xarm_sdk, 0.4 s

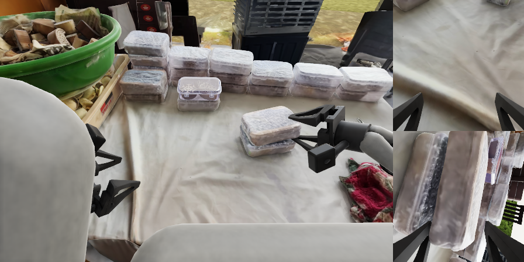R 397 -176 82, 66 62 -43, 31 30 90, 57. L 288 216 63, 56 -63 -54, -75 -67 0, 79. Base. Camera 62 60 416, 70 1 -71, 0 -100 -1
right.set_servo_cartesian([397.4, -175.7, 82.3, 115.2, 0.3, 133.6])
right.set_gripper_position(540)
left.set_servo_cartesian([287.5, 216.4, 62.9, -179.6, -57.1, -48.6])
left.set_gripper_position(743)
base.move(0.0, 0.0, 0.0)

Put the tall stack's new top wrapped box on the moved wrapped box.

right.set_servo_cartesian([370.4, -199.8, 84.4, 115.9, -0.4, 133.7])
right.set_gripper_position(551)
left.set_servo_cartesian([287.6, 216.5, 62.7, -179.7, -57.1, -48.6])
left.set_gripper_position(756)
